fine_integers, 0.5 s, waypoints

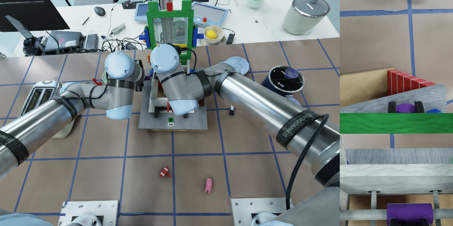R 622 -10 202, 44 -3 -90, -5 -100 1, 22. L 644 127 191, 51 -1 -86, 86 -4 51, 19. Camera 182 -28 795, 41 4 -91, -2 -100 -6
62187,-1035,20206,30388,-751,7140,2227,64363,12721,19074,19643,18817,5246,1943

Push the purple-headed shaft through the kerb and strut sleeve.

62193,-1036,20206,30384,-739,7141,2188,64335,12863,19138,19642,18810,5234,3438
